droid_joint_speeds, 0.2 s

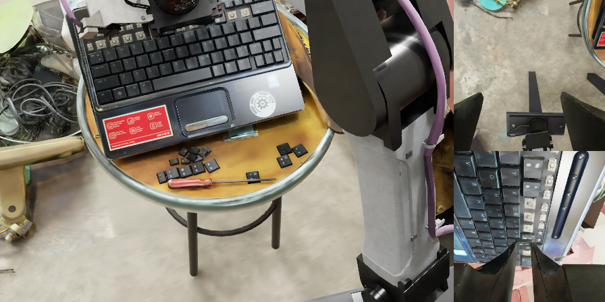R joints 26 114 96 -53 9 -70, 424 -91 124, 36 0 -93, 93 8 35, 15. L joints 12 86 110 -87 5 9, 277 280 317, 47 2 -88, 3 -100 0, 87. Camera -120 4 713, 48 -12 -87, -23 -97 0

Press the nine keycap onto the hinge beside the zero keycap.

[-0.01, 0.01, -0.06, 0.07, -0.01, 0.00, 0.90, 0.00, 0.00, 0.00, 0.00, 0.00, 0.00, 0.00]
